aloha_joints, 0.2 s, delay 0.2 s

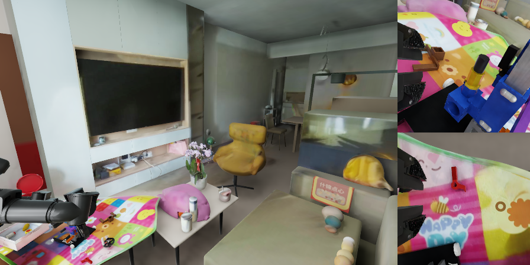R joints -82 -60 105 -124 29 -10 73, 331 -194 129, 6 -6 -100, 17 98 -5, 24. L joints -31 42 -57 -87 -25 -15 -22, 485 26 89, 42 -75 -51, -59 20 -78, 17. Camera -243 -1218 1021, 89 39 -24, 41 -91 0
[-0.548, 0.737, -0.991, -1.526, -0.433, -0.253, -0.378, 0.21, -1.432, -1.048, 1.830, -2.163, 0.503, -0.175, 1.282, 0.29]

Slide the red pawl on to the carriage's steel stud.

[-0.548, 0.737, -0.991, -1.526, -0.433, -0.253, -0.378, 0.21, -1.293, -1.105, 1.908, -2.285, 0.733, 0.076, 1.243, 0.29]
